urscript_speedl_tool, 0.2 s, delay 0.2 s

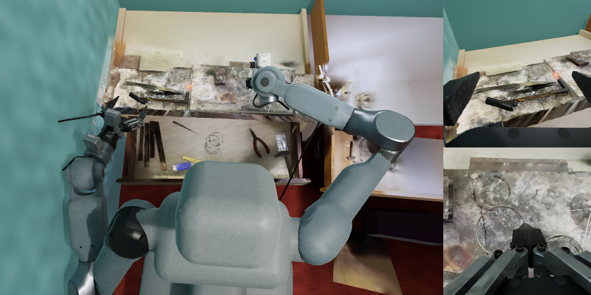R 143 1067 595, -3 88 47, 100 1 4, 1. L -287 949 460, 32 24 92, 94 0 -33, 101. Camera 1109, 1 95 30, 100 -1 0

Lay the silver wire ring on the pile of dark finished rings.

speedl(in_tool([-0.156, -0.136, -0.085, 0.00, 0.00, 0.00]), a=5) # right
rq_move(255) # right
speedl(in_tool([0.000, 0.000, 0.000, 0.00, 0.00, 0.00]), a=5) # left
rq_move(0) # left
